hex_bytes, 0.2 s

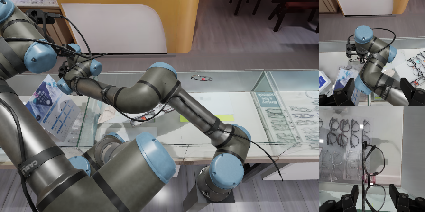R -480 897 738, -20 98 -2, -11 0 99, 63. L -380 496 570, 0 87 49, 100 0 0, 88. Camera 916, 0 82 57, 100 0 0

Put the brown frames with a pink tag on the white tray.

7FC80081880080080052C800800800800800800000
